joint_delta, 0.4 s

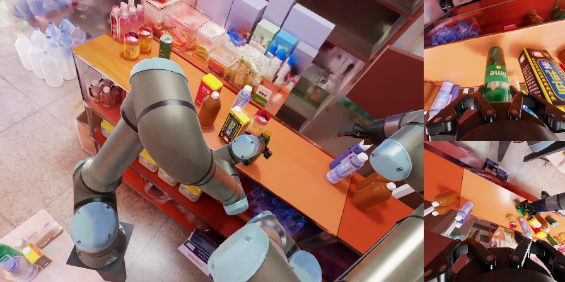R joints 46 -128 110 -97 -71 -40, 374 -365 1224, 50 -3 -86, 1 100 -3, 88. L joints 25 -67 120 -190 -68 -20, 485 -180 931, 63 -44 -64, 57 82 0, 70. Camera -169 152 1730, 59 -12 -79, 15 -95 26

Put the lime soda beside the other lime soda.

L501503497499499501450
